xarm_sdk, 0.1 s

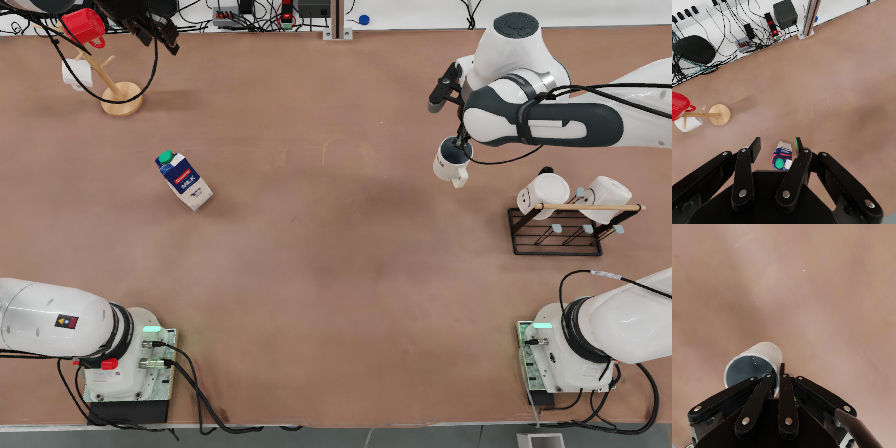R 431 -284 195, 2 -3 -100, 84 -54 3, 7. L 526 367 419, 17 -10 -98, -40 -92 2, 60. Camera -102 18 1036, 36 0 -93, -1 -100 -1
right.set_servo_cartesian([430.7, -284.3, 194.6, 178.2, 0.8, 57.6])
right.set_gripper_position(67)
left.set_servo_cartesian([525.8, 367.5, 419.2, 178.7, -11.5, -23.3])
left.set_gripper_position(578)

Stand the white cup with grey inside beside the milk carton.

right.set_servo_cartesian([439.9, -208.6, 213.2, 179.9, 0.4, 32.1])
right.set_gripper_position(0)
left.set_servo_cartesian([499.7, 300.6, 387.2, 179.1, -18.0, -38.6])
